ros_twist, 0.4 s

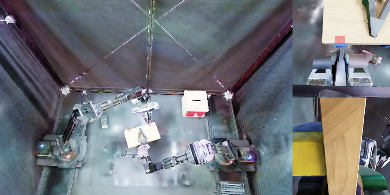R 101 40 151, 96 29 1, -1 -1 100, 15. L 158 -5 146, -48 -19 -86, -34 94 -1, 4. Camera -226 22 1221, 45 -1 -89, 2 -100 2

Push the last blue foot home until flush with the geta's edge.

right_twist: {linear: {x: -0.001, y: 0.000, z: -0.001}, angular: {x: 0.00, y: 0.00, z: 0.00}}
right_gripper: {position: 0.000}
left_twist: {linear: {x: -0.018, y: -0.007, z: 0.000}, angular: {x: 0.00, y: 0.00, z: 0.00}}
left_gripper: {position: 0.004}
